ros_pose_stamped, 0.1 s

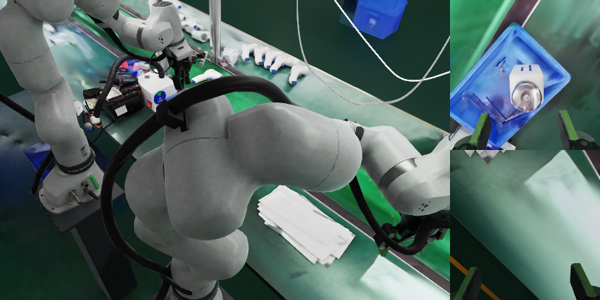R 358 -636 262, -1 0 -100, 80 -60 -1, 86. L 493 304 179, 10 -12 -99, -82 -58 -2, 67. Camera -255 -660 1040, 50 50 -71, 71 -71 1
right_pose: {position: {x: 0.3575, y: -0.6357, z: 0.2617}, orientation: {x: -0.894, y: -0.448, z: 0.006, w: 0.004}}
right_gripper: {position: 0.0856}
left_pose: {position: {x: 0.4925, y: 0.3038, z: 0.1791}, orientation: {x: 0.884, y: -0.460, z: 0.075, w: 0.030}}
left_gripper: {position: 0.0669}

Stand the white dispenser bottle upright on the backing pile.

right_pose: {position: {x: 0.3576, y: -0.6357, z: 0.2617}, orientation: {x: -0.894, y: -0.448, z: 0.005, w: 0.004}}
left_pose: {position: {x: 0.4949, y: 0.3085, z: 0.1383}, orientation: {x: 0.884, y: -0.460, z: 0.077, w: 0.026}}
left_gripper: {position: 0.0856}
